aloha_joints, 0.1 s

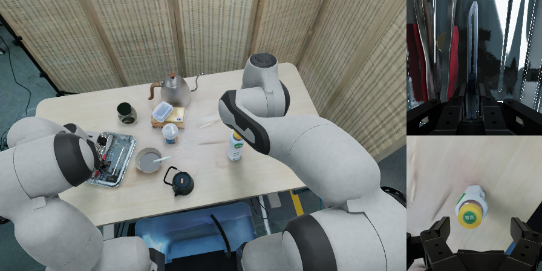R joints 8 -16 -1 -141 0 125 15, 439 -201 274, 0 0 -100, -81 -59 0, 70. L joints 10 13 10 -151 -7 163 -7, 395 404 41, -1 0 -100, -20 -98 0, 12. Camera -41 -26 1096, 48 -2 -88, -6 -100 -1
[0.170, 0.230, 0.176, -2.629, -0.126, 2.845, -0.119, 0.14, 0.139, -0.282, -0.026, -2.458, -0.008, 2.173, 0.270, 0.82]

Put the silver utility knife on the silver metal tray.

[0.180, 0.261, 0.162, -2.620, -0.146, 2.870, -0.105, 0.00, 0.144, -0.265, -0.018, -2.448, -0.004, 2.180, 0.283, 0.83]
